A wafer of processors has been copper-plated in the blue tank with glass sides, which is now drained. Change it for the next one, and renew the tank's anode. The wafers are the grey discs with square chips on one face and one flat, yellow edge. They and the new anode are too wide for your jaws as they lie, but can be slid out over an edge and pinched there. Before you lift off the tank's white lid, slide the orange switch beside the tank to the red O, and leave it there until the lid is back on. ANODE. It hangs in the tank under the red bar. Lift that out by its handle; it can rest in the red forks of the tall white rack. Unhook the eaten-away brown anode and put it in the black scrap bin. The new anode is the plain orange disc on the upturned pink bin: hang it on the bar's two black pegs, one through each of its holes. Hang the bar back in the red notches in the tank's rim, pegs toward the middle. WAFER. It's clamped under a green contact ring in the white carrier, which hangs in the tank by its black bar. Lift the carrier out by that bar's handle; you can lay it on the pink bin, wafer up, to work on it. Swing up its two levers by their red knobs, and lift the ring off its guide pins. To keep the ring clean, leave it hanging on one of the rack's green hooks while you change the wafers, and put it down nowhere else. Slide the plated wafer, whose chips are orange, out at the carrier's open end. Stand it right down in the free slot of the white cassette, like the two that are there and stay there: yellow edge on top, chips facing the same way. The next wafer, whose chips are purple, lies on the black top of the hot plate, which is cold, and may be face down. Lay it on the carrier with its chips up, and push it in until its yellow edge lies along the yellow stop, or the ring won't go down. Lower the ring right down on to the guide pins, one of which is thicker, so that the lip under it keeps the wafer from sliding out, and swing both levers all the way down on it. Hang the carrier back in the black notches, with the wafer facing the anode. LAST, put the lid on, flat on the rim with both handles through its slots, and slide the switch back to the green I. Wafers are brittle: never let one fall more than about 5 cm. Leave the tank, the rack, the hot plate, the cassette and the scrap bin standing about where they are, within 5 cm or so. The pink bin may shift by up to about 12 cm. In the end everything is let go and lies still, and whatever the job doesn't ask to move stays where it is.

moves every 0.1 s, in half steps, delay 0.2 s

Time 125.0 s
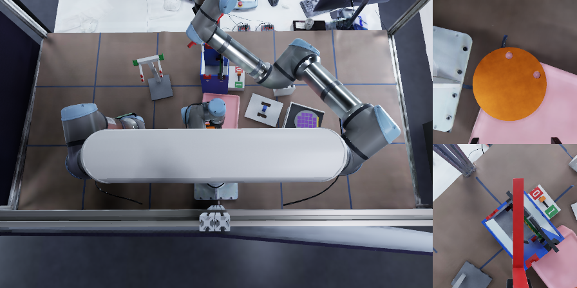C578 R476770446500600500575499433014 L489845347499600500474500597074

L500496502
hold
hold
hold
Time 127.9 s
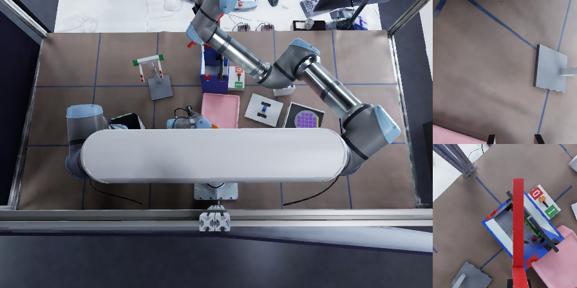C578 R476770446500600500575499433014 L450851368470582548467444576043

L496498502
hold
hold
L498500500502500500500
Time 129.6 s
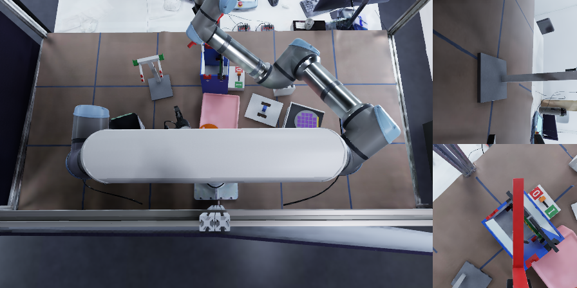C578 R476770446500600500575499433014 L431854377469544584492410543043

L518498451552576510500
L529502431546580506500
L537508415540582502500
L540514398532582501500
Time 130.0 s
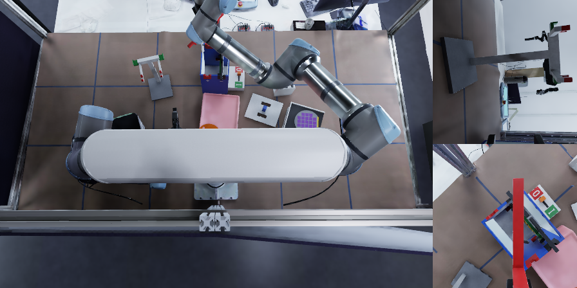C578 R476770446500600500575499433014 L430853375492519598506402520043

L540520388524582501500
L538524384518578501500
L532526387512570500500
L524526395506562500500
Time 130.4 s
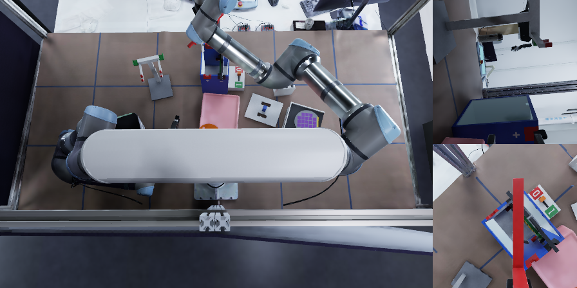C578 R476770446500600500575499433014 L435854364525504597510401502043

L517524411504550500500
L509518432502536500500
L506514456500524500500
L503508474500514500500
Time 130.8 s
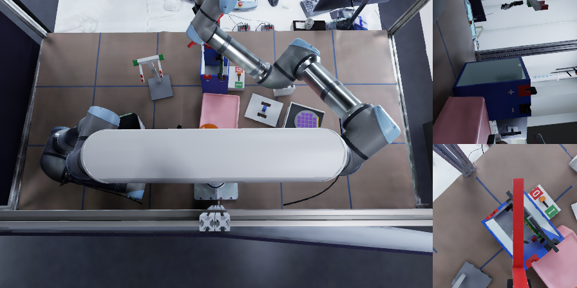C578 R476770446500600500575499433014 L438856351550500586509401495043

L502506488500506500500
L500504494
L498504498
hold
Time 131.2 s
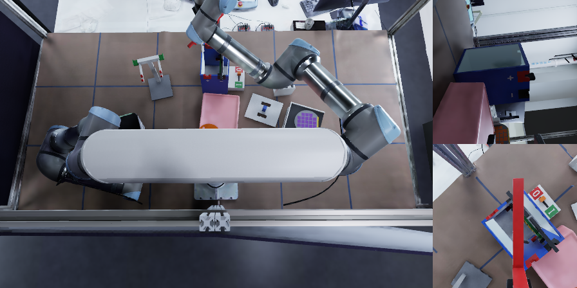C578 R476770446500600500575499433014 L439857347557500582509401494043

hold
hold
L533520477500512498500
L611564420496536490500
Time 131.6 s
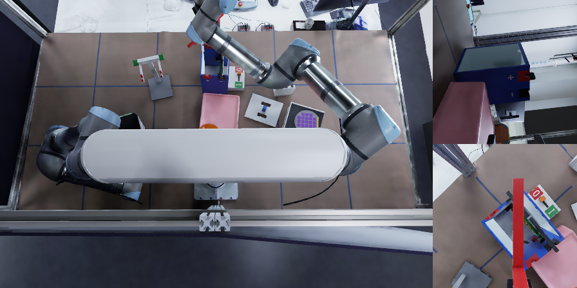C578 R476770446500600500575499433014 L439858347557500582509401494043

L687608357487562484500
L671600367487556484500
L667598365485556487500
L614568404488538490500
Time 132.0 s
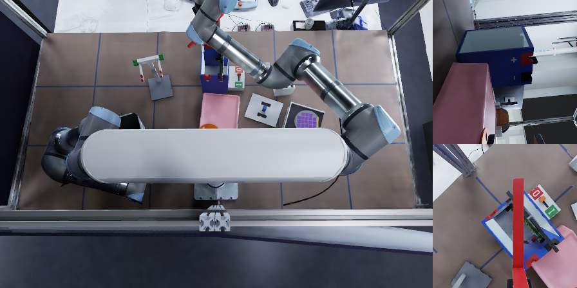C578 R476770446500600500575499433014 L449864339566499575505400495043

L574542437492524494500
L541522464494514496500
L521510481496506498500
L512504492
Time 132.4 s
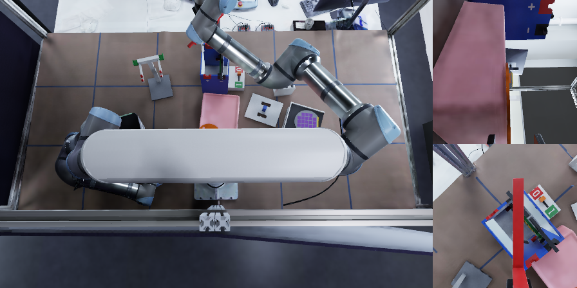C578 R476770446500600500575499433014 L464873326579500562500400499043

L506500496
L504500498
hold
hold
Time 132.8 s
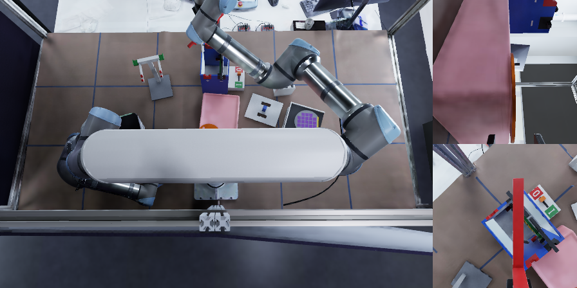C578 R476770446500600500575499433014 L466874325580500560500400500043

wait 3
L515500513
L545500536
L562500550
L556500544
L541500532
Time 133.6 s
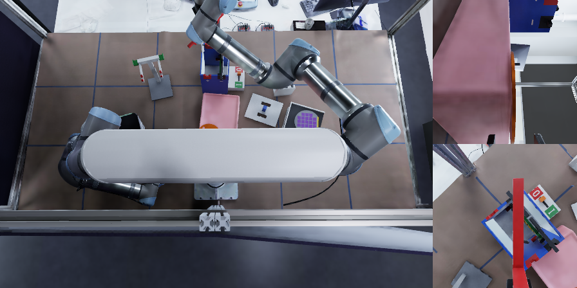C578 R476770446500600500575499433014 L468874326580500560499400501043

L525500519
L512500512
L504500506
hold
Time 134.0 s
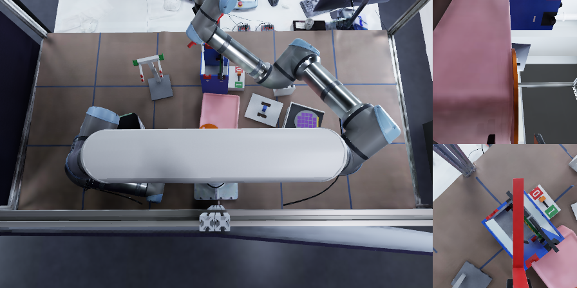C578 R476770446500600500575499433014 L474874330580500560499400501043

L496500498
L496500496
L496500496
L496500496
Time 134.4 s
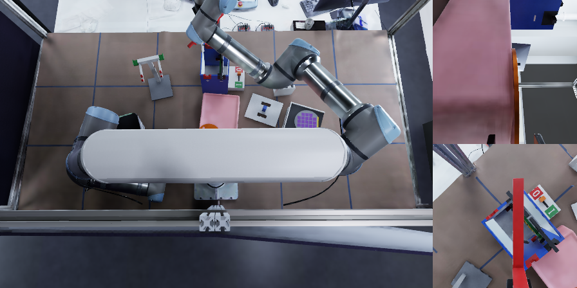C578 R476770446500600500575499433014 L475874331580500560500400501043

L498500496
hold
hold
L500500500500500500460
L500500500500500500460
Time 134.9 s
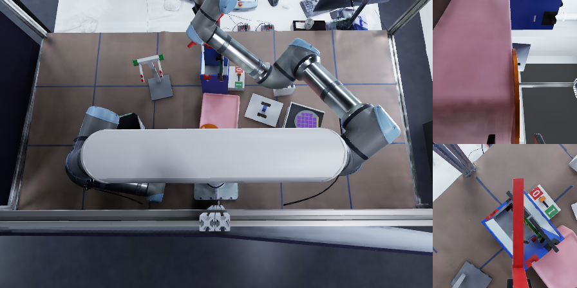C578 R476770446500600500575499433014 L474874331580500560500400500043

L500500500502500500460
hold
L500500500500500500466
L500502500500500500481
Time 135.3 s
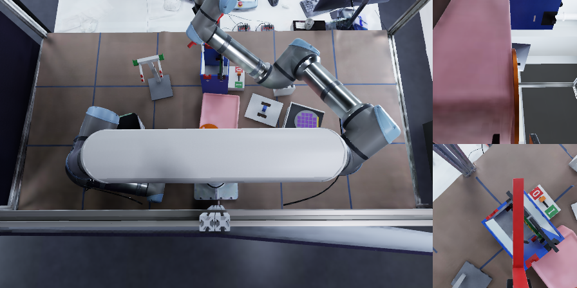C578 R476770446500600500575499433014 L474874331580500560499400500027

L500502500500502500495
L500502500500502500495
L500502500500500500495
L500488502
